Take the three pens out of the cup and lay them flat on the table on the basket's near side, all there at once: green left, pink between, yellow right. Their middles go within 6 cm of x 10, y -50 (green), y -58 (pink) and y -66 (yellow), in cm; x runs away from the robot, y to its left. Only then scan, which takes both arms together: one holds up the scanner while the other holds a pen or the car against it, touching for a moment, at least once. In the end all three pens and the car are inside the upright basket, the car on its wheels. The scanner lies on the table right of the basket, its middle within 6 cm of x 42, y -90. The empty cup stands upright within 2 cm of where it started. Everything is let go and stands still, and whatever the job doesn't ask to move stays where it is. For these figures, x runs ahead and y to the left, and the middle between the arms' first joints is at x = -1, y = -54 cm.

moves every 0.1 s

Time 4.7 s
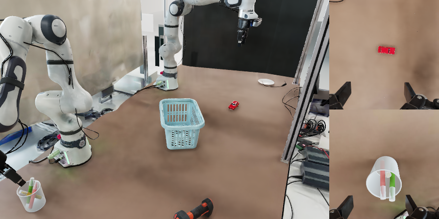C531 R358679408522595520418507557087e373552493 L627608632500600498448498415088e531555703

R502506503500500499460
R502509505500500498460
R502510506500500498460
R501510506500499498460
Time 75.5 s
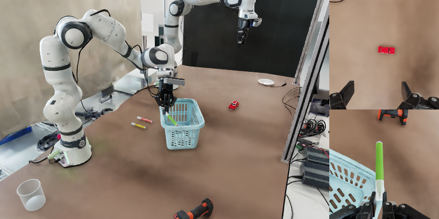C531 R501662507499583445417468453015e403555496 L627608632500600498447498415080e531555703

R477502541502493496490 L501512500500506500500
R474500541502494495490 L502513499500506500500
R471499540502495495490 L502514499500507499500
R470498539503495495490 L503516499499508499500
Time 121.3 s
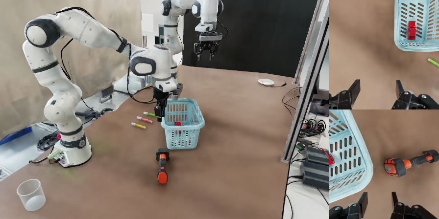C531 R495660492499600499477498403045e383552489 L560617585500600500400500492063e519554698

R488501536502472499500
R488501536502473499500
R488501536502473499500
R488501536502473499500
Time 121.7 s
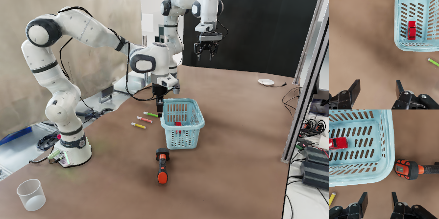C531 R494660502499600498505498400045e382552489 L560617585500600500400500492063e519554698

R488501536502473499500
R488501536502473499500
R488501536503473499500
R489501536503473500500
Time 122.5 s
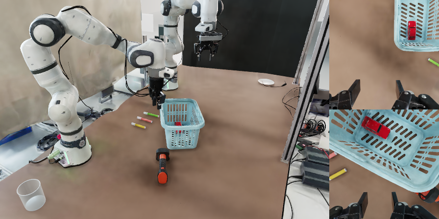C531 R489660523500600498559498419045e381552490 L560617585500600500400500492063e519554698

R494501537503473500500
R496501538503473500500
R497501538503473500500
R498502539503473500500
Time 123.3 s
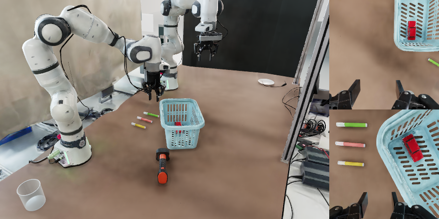C531 R484660542500600498593499464045e384552492 L560617585500600500400500492063e519554698

R500503541503473501500
R500502541503473501500
R499502541502473501500
R499502541502472501500
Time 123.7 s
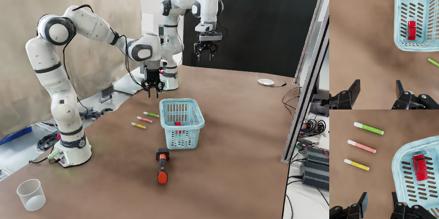C531 R483660553500600498600500491045e387552494 L560617585500600500400500492063e519554698

R498502540502472501500
R498502539502472501500
R499503538502472500500
R499504538501472500500
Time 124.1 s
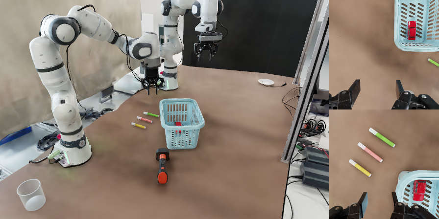C531 R481661563500600499598500520045e391553497 L560617585500600500400500492063e519554698

R500506538501472500500
R501510538501472500500
R501514538501472500500
R502520538501472500500
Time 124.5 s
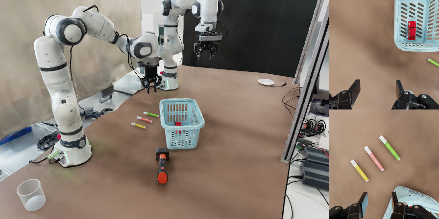C531 R479663573499600499588501547045e395554500 L560617585500600500400500492063e519554698

R504524538502472500500
R505532537502473500500
R506538536502474500500
R506533529502480500500
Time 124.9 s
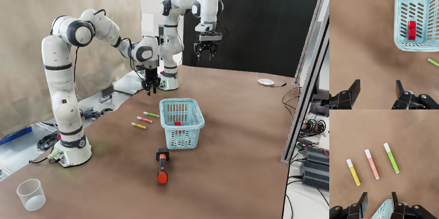C531 R479671581499600498573502569045e402556504 L560617585500600500400500492063e519554698

R506536526502482500500
R506539524502483499500
R506541524502484499500
R505532520503488500500
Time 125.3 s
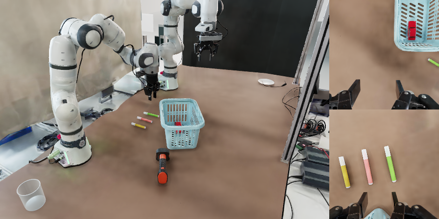C531 R479682586499600497560502580045e409559508 L560617585500600500400500492063e519554698

R505529519503489500500
R506524518503490500500
R505522517503491499500
R504520516503492499500
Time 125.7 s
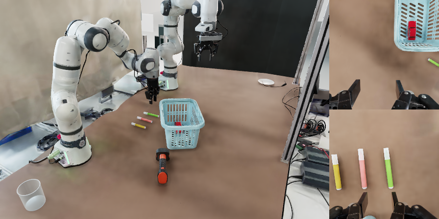C531 R480690589499600498552502585045e414562511 L560617585500600500400500492063e519554698

R503516515503494499500
R503513514502495500500
R503511513502496500500
R503510513503496499500
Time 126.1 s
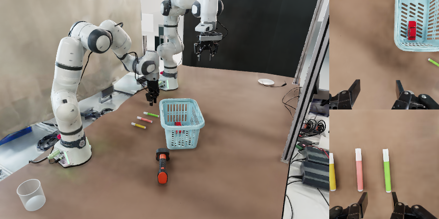C531 R480694590499600497548503588045e417564513 L560617585500600500400500492063e519554698

R503510512503496499500
R503511512503496499500
R502509511503496500500
R502507510503497500500
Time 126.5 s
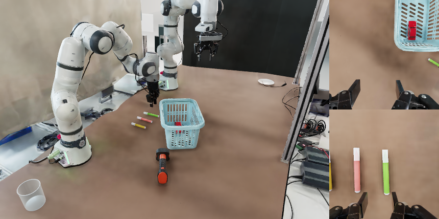C531 R480696591499600497545503589045e418565514 L560617585500600500400500492063e519554698

R502504510503498500500
R503502509503499499500
R503501509
R502501508
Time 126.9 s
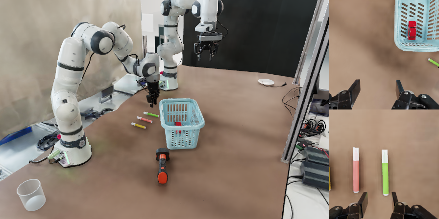C531 R480697592499600498544502590045e419566514 L560617585500600500400500492063e519554698

R502501508
R501501508
R501501508
R501501508
R501501508
R502501508
R501501506
R501501503
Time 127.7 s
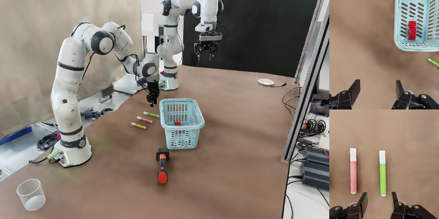C531 R480697593500600499544501590045e419566514 L560617585500600500400500492063e519554698

R501501502
R501500502
R501500502
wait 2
R497511503
R493522504
R489534506
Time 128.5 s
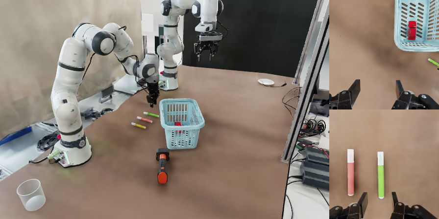C531 R480700594500600500543500590045e420567515 L560617585500600500400500492063e519554698

R486539505
R486533504
R488528502
R492522500
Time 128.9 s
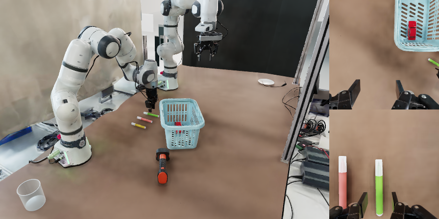C531 R477710597499600501542500591045e425571518 L560617585500600500400500492063e519554698

R495516499
R497514497
R498513497
R499512496
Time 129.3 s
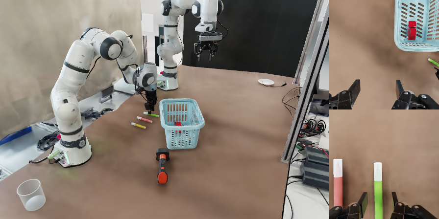C531 R476714597499600501542500591045e427573520 L560617585500600500400500492063e519554698

R499511496
R499510497
R499509497
R499508497
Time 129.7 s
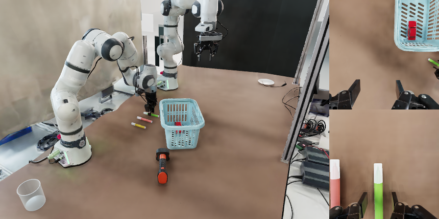C531 R476717597499600501542500591045e428574520 L560617585500600500400500492063e519554698

R500507497
R500505497
R500503497
R500501498
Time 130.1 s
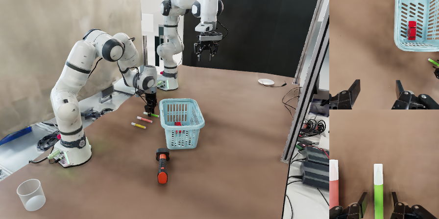C531 R476718597499600501542500591045e428575521 L560617585500600500400500492063e519554698

R500500498
hold
R500500498
R501500498
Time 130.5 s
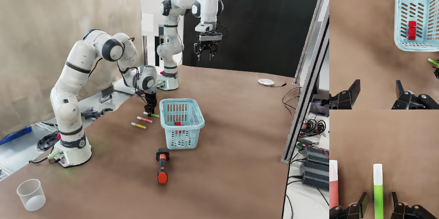C531 R476719597499600500543500590045e428575521 L560617585500600500400500492063e519554698

R500500498
R500499498
R500499498
R500499498499501500460
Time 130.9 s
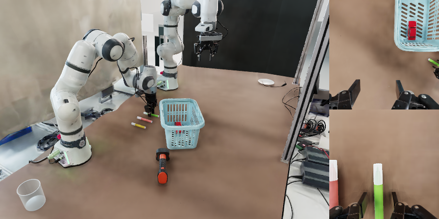C531 R476719597499600500543500590044e428575521 L560617585500600500400500492063e519554698

R500499498499501500460
R500499498499501500460
R500499498499501500468
R500499498499501500478
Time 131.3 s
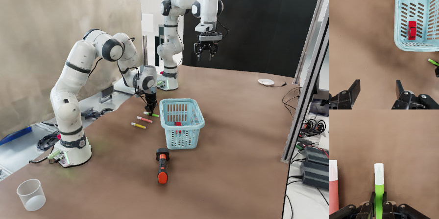C531 R476719597499600500544500590015e428575521 L560617585500600500400500492063e519554698

R499499498499500500486
R499499498499500500486
R499499498499500500486
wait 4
R499489498
R499478498
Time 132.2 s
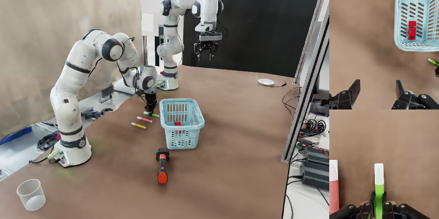C531 R476718596500600500544501590014e427575521 L560617585500600500400500492063e519554698

R500467498500501500490
R499458499
R497451498501504501490
R495447495501505501490
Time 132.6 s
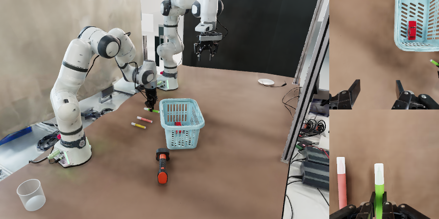C531 R477708596501600499545501589014e423570519 L560617585500600500400500492063e519554698

R495438490501508501490
R494431486501511501490
R493424483502513501490
R491421481502515501490
